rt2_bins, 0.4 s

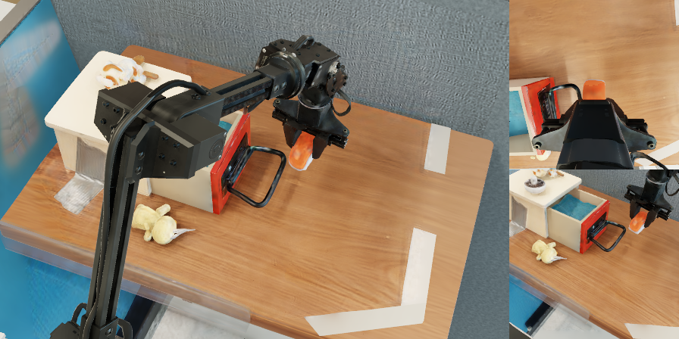R 384 -78 104, 11 7 -99, -8 -99 -8, 28. Camera -219 -261 811, 58 25 -77, 39 -92 0

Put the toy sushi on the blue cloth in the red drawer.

0 109 206 137 136 118 141 174
